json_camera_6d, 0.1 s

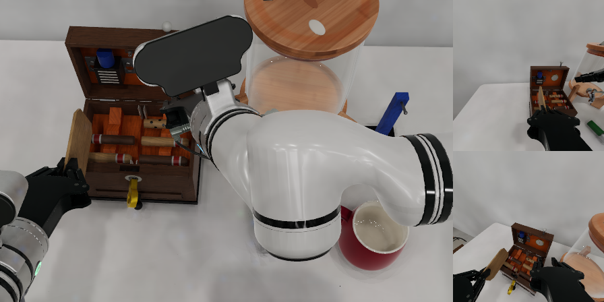R -44 -67 631, -26 -28 92, 93 -34 16, 29. L -196 20 633, 8 -49 87, 100 6 -5, 4. Camera 768, 0 -44 -90
{"right": {"position": [-0.044, -0.067, 0.631], "rotation": [-0.270, -0.898, -0.347, 0.927, -0.341, 0.159], "gripper": 0.029}, "left": {"position": [-0.196, 0.020, 0.633], "rotation": [0.027, -0.870, -0.493, 0.997, 0.062, -0.055], "gripper": 0.004}}

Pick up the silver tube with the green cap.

{"right": {"position": [-0.036, -0.047, 0.634], "rotation": [-0.305, -0.888, -0.344, 0.907, -0.381, 0.179], "gripper": 0.030}, "left": {"position": [-0.191, 0.015, 0.632], "rotation": [0.024, -0.876, -0.482, 0.999, 0.035, -0.015], "gripper": 0.000}}
